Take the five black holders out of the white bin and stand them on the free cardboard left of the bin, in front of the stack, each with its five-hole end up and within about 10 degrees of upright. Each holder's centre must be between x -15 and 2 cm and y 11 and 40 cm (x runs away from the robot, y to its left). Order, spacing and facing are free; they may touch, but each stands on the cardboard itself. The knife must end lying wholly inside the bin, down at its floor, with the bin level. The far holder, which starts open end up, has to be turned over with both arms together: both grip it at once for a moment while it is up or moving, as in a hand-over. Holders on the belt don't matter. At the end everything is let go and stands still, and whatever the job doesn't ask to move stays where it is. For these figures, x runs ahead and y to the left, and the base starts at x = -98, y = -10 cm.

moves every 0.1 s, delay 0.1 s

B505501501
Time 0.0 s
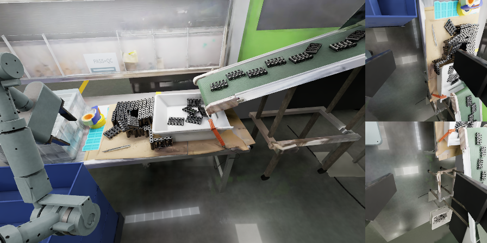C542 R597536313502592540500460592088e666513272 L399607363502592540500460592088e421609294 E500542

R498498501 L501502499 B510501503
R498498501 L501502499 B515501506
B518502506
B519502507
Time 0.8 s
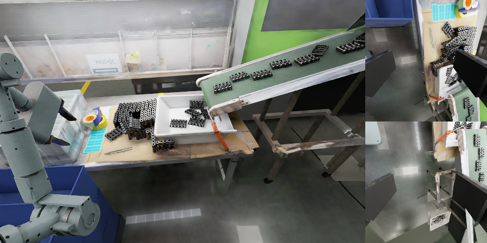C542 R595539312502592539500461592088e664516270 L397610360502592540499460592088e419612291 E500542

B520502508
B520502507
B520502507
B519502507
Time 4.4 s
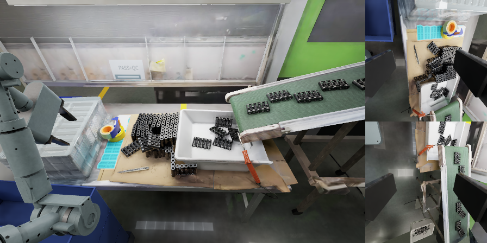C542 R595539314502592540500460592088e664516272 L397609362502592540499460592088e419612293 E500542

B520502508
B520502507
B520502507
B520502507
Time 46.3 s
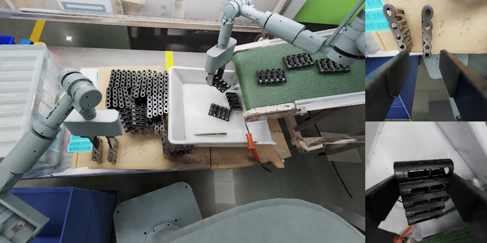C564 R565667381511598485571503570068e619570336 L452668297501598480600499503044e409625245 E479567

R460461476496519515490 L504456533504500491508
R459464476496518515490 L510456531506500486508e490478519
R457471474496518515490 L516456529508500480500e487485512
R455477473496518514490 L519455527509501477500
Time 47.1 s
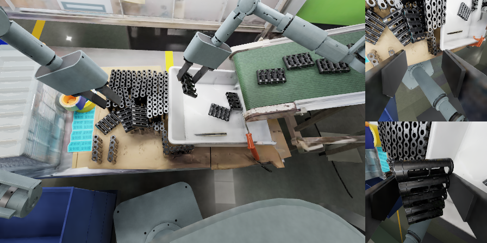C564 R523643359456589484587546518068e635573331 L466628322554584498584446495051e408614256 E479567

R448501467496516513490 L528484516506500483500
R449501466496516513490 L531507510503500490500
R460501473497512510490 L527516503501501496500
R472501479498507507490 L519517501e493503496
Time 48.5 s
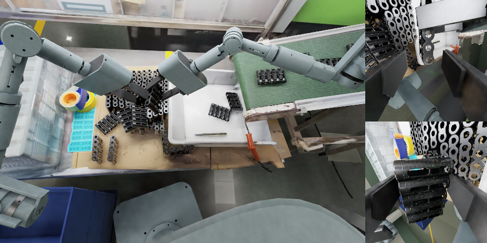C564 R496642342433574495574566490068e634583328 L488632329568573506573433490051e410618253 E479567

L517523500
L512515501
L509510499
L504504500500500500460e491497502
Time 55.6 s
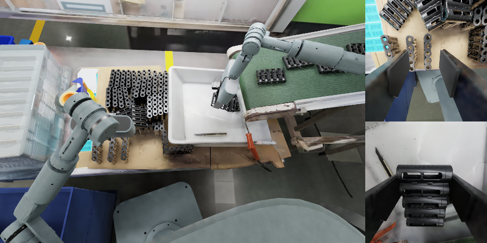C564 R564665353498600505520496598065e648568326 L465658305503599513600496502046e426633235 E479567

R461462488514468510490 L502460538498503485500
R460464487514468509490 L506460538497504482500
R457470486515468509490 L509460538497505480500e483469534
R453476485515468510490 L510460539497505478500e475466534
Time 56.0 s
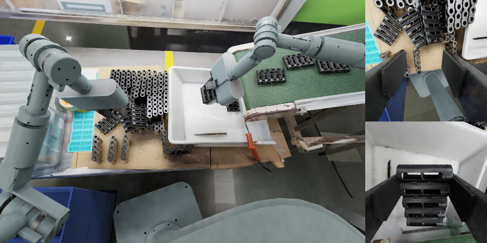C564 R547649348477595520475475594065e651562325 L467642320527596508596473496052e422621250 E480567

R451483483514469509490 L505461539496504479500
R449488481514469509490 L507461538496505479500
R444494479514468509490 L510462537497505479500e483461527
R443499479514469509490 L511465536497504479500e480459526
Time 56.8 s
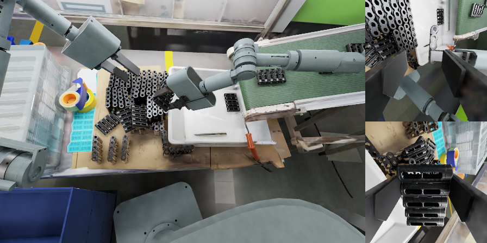C564 R503642333435574514430434525064e640567330 L478622344570571495571430491052e414598268 E479567

R485500494504492502490 L509509499e490502499
R495500498 L499505499
L499501500
hold
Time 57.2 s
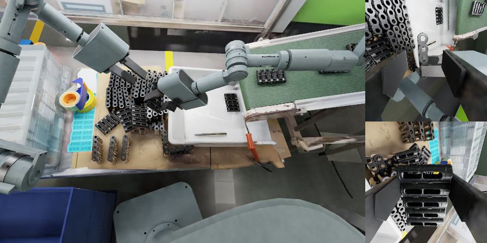C564 R495641330430571509430429510064e635567332 L484626344571570494570429490052e414599268 E479567

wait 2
L505506499
L511513498
L519522496500500501500
L524528495e502510494
L523525495e498507496
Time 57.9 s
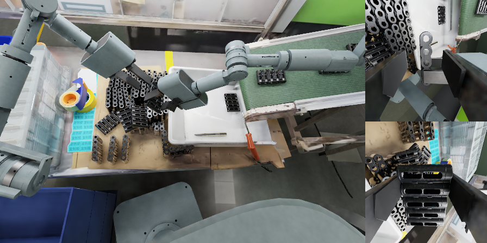C564 R495641330430571509430429510064e635567332 L487631343570571494571430491052e415601267 E479567

L517521496
L513514498
L509510498
L505504499500500501460e494499501
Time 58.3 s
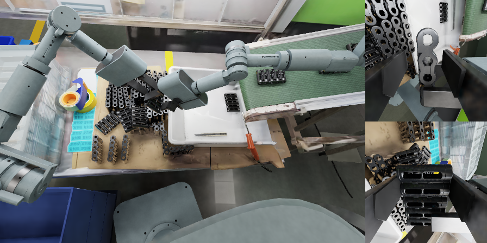C564 R495641330430571509430429510064e635567332 L495640342570571494571430491052e416604265 E479567

L501501500500500501460e493498501
L498501500500500500474
L500500500500500500487
L500500500501500500487
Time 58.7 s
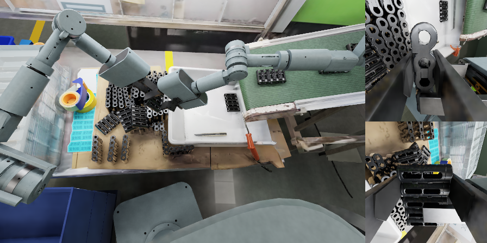C564 R495641331430571509430429510064e635567332 L497641341570571494571430490023e416603265 E479567

L500500500501500500487
hold
hold
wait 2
R500500500500500500524
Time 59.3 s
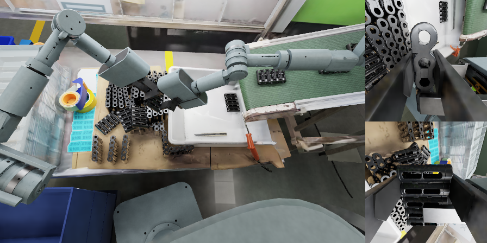C564 R495641331430571509430429509064e635567332 L497641341570571494571430490023e415604265 E479567

R500500500500500500524
R500500500500500500512
hold
hold
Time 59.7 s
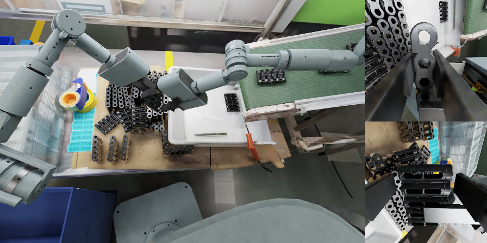C564 R495641331430571509430429510088e636566332 L497641342569572494571430489023e415604265 E479567

hold
R509492499
R517483498
R531480504500505496500 L493502491500498506490
R541482508500511492500 L487503482500497513490e484506495
R544496518500520485500 L477507467501496523490e479507493
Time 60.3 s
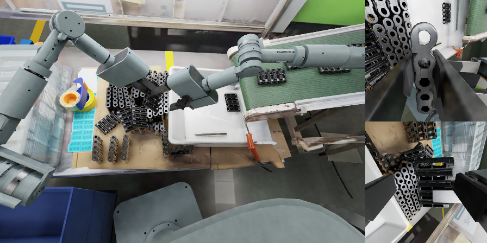C564 R505636331434574512427433515088e641561331 L495641340565576496575435491023e414605264 E480567

R545511527500526480500 L468509456502495531490
R542514527501527479500 L472513453502495530490
R542515526500528478500e460485517 L477518454502495527490
R541515526500528478500e456488516 L486529457502497523490e516522485
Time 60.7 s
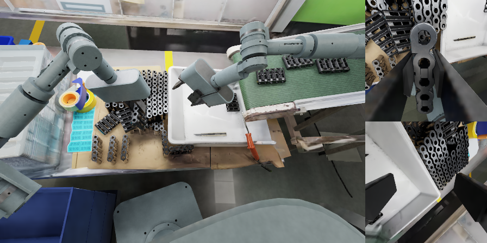C564 R526640341469590531422457546088e635556334 L483646322529596502596471498022e409608261 E479567

R541515527500527478500 L493536459501498519490e524529478
R541516526499528478500 L500544467500497513490
R542517525499528478500 L501550476500498509490
R542518525499528478500 L500555486500500505490e511527472
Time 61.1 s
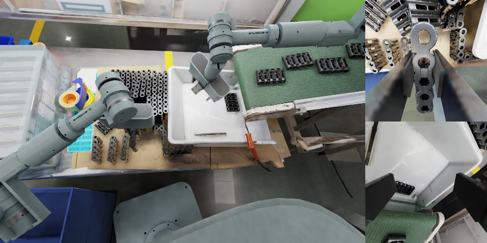C564 R545647354515593535439481577088e617554339 L479662307503600504600497503022e415618254 E479567

R543518525499529478500 L499558494e513529468
R543518524499528478500 L501546495
R543519523499527479500 L500532496
R543523519500522483500 L500515498e512510486
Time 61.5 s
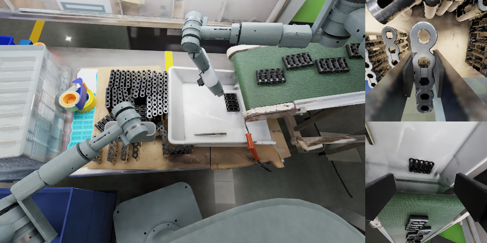C564 R565654365556581518473498596088e603561340 L480683304500600504600499503022e418627244 E479567

R544528515500517487500 L499504499e516510487
R545534509499509493500 L503501499
R546538505500503497500
R538530503
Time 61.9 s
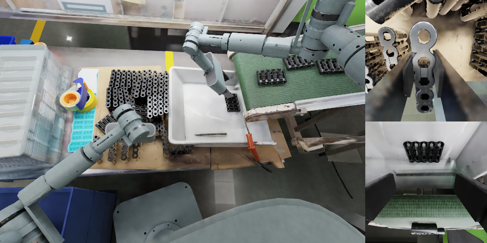C564 R583666370570571505493500600088e599570338 L479685305500600504600500503022e421630241 E479567

R527521501 Le510504493
R513510500 Le510504493
R505503500 L502501498
hold
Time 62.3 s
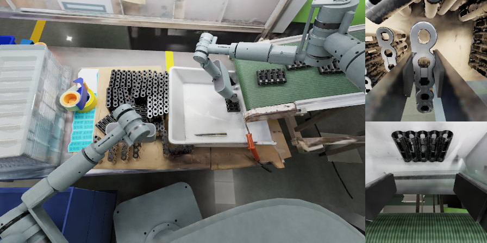C564 R592674371571570505494500600088e605574337 L480685304501600504600499503023e423630239 E479567

hold
hold
hold
hold
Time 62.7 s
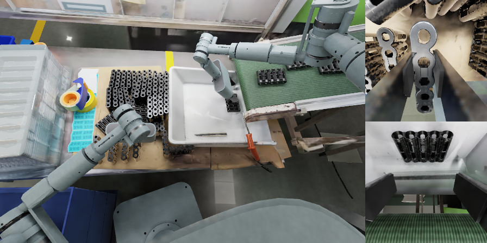C564 R592674371571570505493500600088e605574337 L479685305500600505600499503023e423630239 E479567

hold
R510509499499500501460 L500503500
R520517499499500501460 L500505500
R532526499500501500469 L500510500
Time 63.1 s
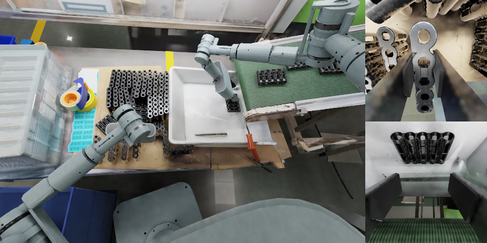C564 R594676371570571504493501600062e607575337 L479685305500600504600500503023e423631239 E479567

R539533499500501500487 L500515500
R532527499500501500494 L499513499e508505491
R522519499 L499509499e509505491
R513514499 L502504499500499500522
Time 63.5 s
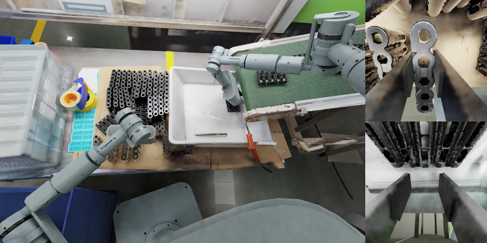C564 R607687370570571503494501600041e613579335 L479690305500600505600500502023e424632237 E479567

R508511500 L501500500500499500522
R504508500 L500500500500500500511
R502505500
R500502500
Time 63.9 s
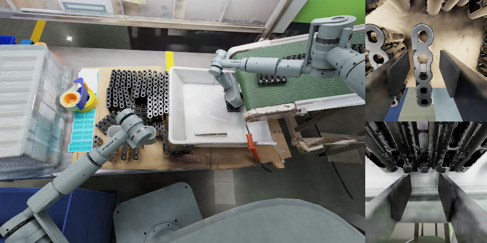C564 R610692371570571503495501600040e614581334 L479691305500600505600500503044e425632236 E479567

hold
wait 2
R497502499 L500499500
R494503499 L500497500
R485504499500500501500 L500494500
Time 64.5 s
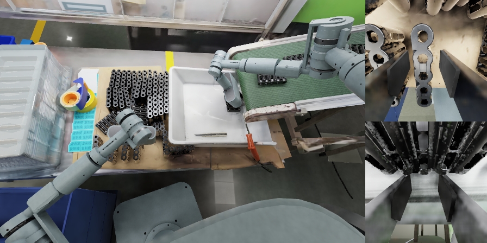C564 R610692371571571504494501600040e613581334 L479691305500600505600500503044e425632236 E479567

R476504498500499504500 L500492500
R467503497500500507500 L500488500
R464501498499500507500 L500485500
R463501497499500508500 L501482501
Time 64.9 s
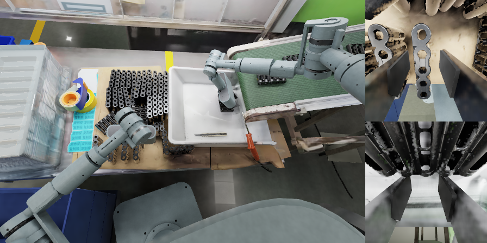C564 R600694370566575503494501600040e610582334 L479687304500600504600500503044e426632236 E479567

R463501497499500508500 L501481501
R463500498500500508500 L500480501
R462501498500500508500 L499480501
R466497498499500507500 L498480502
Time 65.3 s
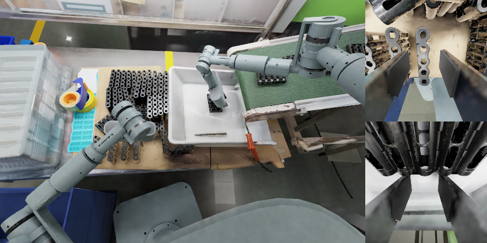C564 R584694369557582503494501600040e606582335 L479679304500600504600500503044e427631238 E479567

R468494498499500507500 L497480502
R482482499501504505540 L497480502
R495470499502508503540 L496480502
R496478499505520506531 L495480503
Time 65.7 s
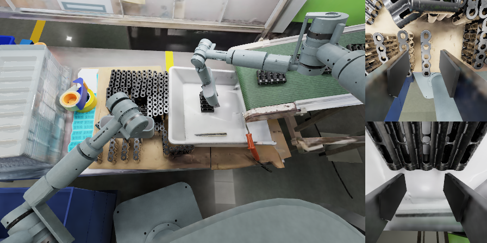C564 R574689368549587501497501600067e605580335 L478671305500600504600500503044e427629241 E479567

R492489498508531510510 L495480503
R490494496508534510500 L495481503
R490495497508535510500 L495481503e491491513
R489495496508535511500 L494480503e489490514
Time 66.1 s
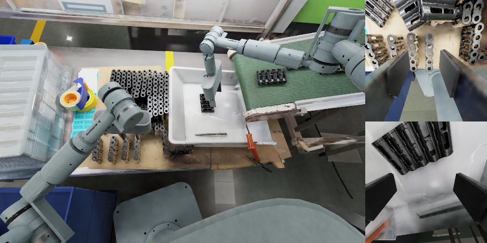C564 R570684367536593492542491590087e613578335 L476663306500600504600499503044e427627244 E479567

R491495497508535510500 L493480504
R491495497508535510500 L495483504
R490495496508535511500 L496485503
R491495496508535510500 L496487502
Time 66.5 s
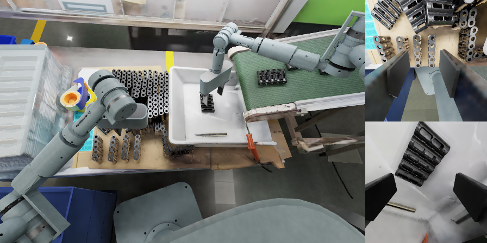C564 R565681366516598491583492554087e625578333 L473656307500600504600500503044e424623248 E479567

R492495497508535510500 L497490501e490492510
R494496498506527508500 L498494501e488492509
R497498498504519505500 L497496502
R498499499502509503500 L499498501
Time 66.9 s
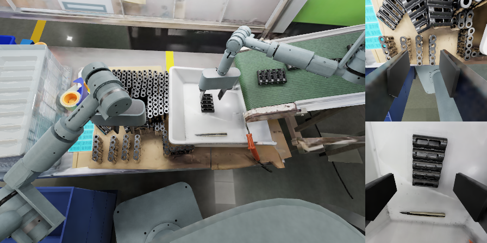C564 R561680364500600498599500511087e636578329 L472652307500600504600500503044e422621251 E479567

hold
hold
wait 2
R501512499500501499500
R503525499501502498500
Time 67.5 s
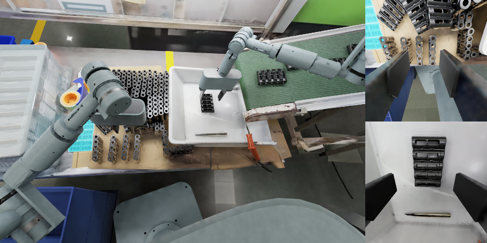C564 R561679364498600499600502506087e638579328 L472651307500600504600500503044e422620252 E479567

R503531498
R503532499500501498500
R502526499
R499520499
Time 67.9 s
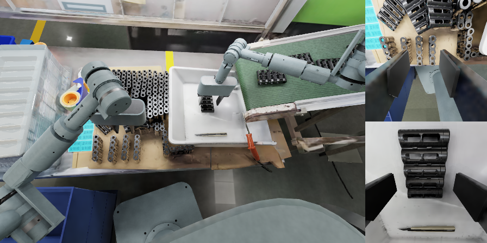C564 R562692364501600500600499504087e635584327 L472651307500600504600500503044e422620252 E479567

R499514499
R500510499
R500505499500500500463
R500502499500500500463
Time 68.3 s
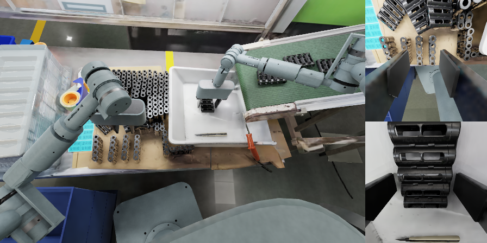C564 R562697364501600500600499504079e633587326 L472651307500600504600500503044e422620252 E479567

R500501500500500500480
R500500500500500500487
R500500500500500500486
R500500500500500500486
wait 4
R500487500 L500498501500500499508
R500472500 L500497502500500498508
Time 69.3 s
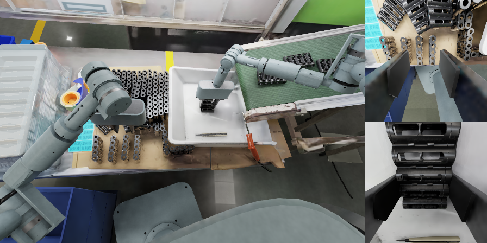C564 R562697364501600500600499504065e634586327 L472651307500600504600500503047e422620252 E479567

R500453502 L500493504500501495500
R499439502 L500489506501501493500
R494440502503493501490 L499485510501501490500e481494506
R490447500506486501490 L499482511501502488500e476492507
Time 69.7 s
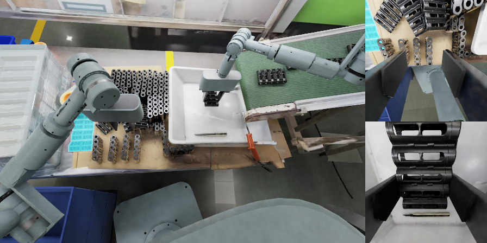C564 R562677363502600500600498506065e637578328 L473648309509599504600491502052e420620252 E479567

R484459496511475500490 L496480513501502488500
R478468495514466499490 L498479513501502487500
R476471492515464499490 L499478514501501487500
R476471492515464500490 L499479514501501487500e478492504
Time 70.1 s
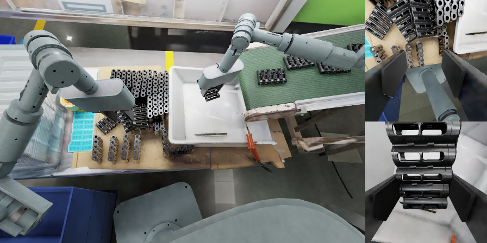C564 R554661361498599516589494545065e640569330 L472639314528596505596472498052e413618254 E479567

R475473492515464499490 L499479513501502486500e475492504
R475475492515464499490 L495479513501502487500
R473479490515464500490 L497479514501502487500
R473482490515465500490 L499479514501502486500
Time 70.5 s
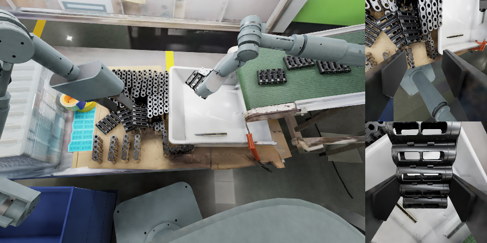C564 R543650358484593534553479582065e641563330 L472630320547588505588453495052e406615255 E479567

R471485489515464499490 L499479513501501486500
R470487489515464499490 L499479513501501487500e487495501
R468491488515464499490 L501484511501501489500e487495501
R467494488515465499490 L501490510501501491500
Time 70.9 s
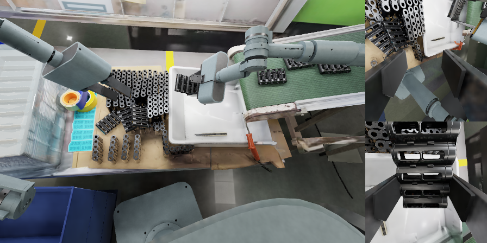C564 R530644353464585539503459591065e643560330 L473621325564577505577437492052e403614255 E479567

R466497487515465499490 L507497507501501493500
R466499487514464499490 L510503506500501495500
R466500487514464499490e491486506 L514509503500501497500
R465499487515465500490 L515513501e498503497
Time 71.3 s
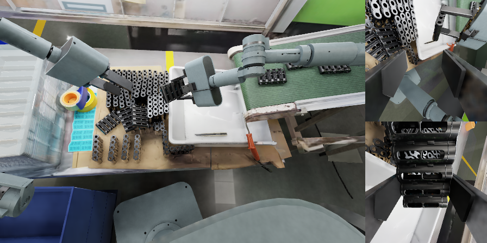C564 R515643347444577532457441568065e642557331 L475621329570571505571430490052e403614255 E479567

R465499487515465499490 L513513500e495502497
R465500487514465499490 L509512500
R472499491511472500490 L507508500
R481500495508481499490 L504505500
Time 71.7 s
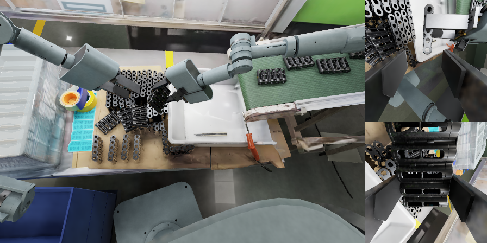C564 R500642341432572514432431524064e633549335 L480625329571570505570430490052e403615254 E479567

R490501497504491499490 L502502500e494499500
R497500499 Le494498500
hold
hold
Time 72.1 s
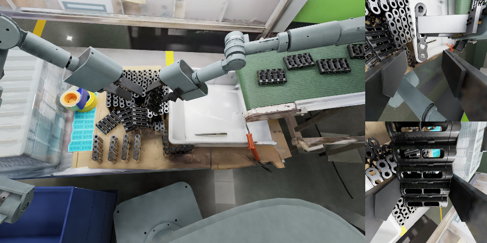C564 R496643340431572509429430511064e628545337 L482626329572570504570429490052e402616254 E479567

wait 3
L505507499
L511514498
L519523497498500500500
L524529497
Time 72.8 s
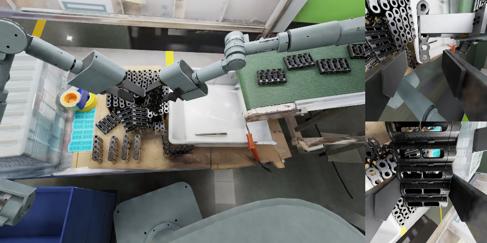C564 R496643340431572509429430511065e628545337 L484630329571570505570430491052e403617253 E479567

L523525497e503505495
L520520498e499502498
L512515500
L509510500
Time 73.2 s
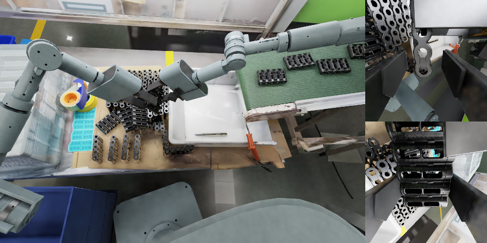C564 R496643340431572509429430511065e628545337 L493639328571570504570429491052e406619252 E479567

L504505500500500500460
L501501499500500500460e495498501
L500500500500500500474e494498501
L500500500500500500487
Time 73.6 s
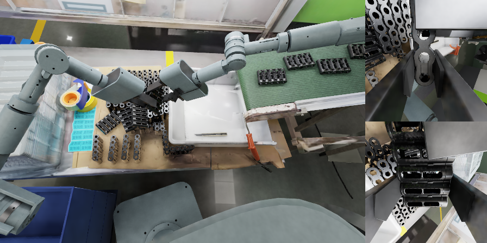C564 R496643340431572509429430511064e628545337 L495641328571570504570429492022e406619251 E479567

L500500500500500500488
L500500500500500500488
hold
hold
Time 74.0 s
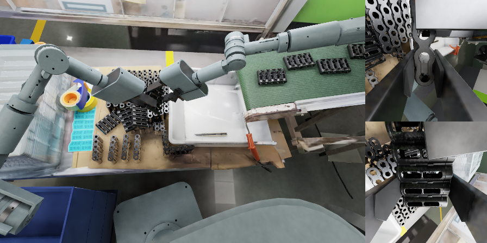C564 R496643340431572509429430511064e628545337 L495641328572570504570429492022e406619251 E479567

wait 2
R500500500500500500524
R500500500500500500524
R500500500501500500512
hold
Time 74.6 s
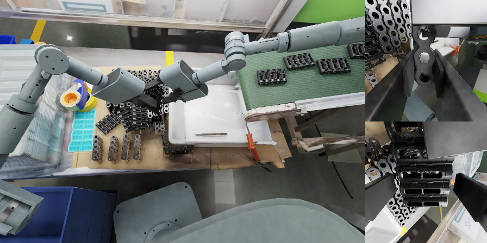C564 R496643340431572510429430511088e628545337 L495641328572570504570429492022e406619251 E479567

hold
hold
R509491499
R518482498
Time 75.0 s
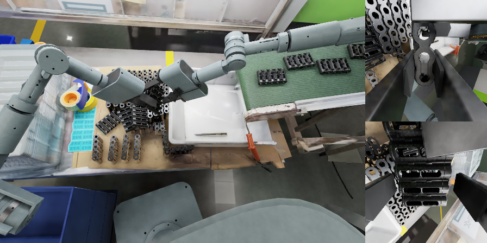C564 R496643341431572510429430511088e628545337 L495641328572570504570429492022e406619251 E479567

R534474501 L493502488501499509490
R546470503 L487504476501497517490e485497501
R555475510 L481507462502495527490e488495503
R559482515 L475510452503494536490
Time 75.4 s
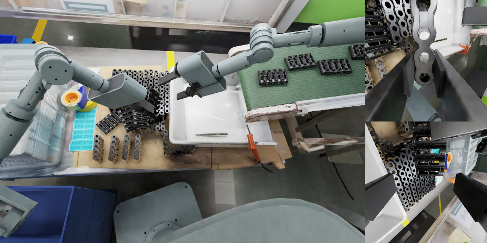C564 R505631342431572508429430510088e638536335 L489640325562578507578438495022e400617252 E480567

R547488514 L489516450504496533490
R533491510 L503523453503497528490e540512496
R517495505 L515535459502497521490e559530476
R505499502 L526544463501498515490
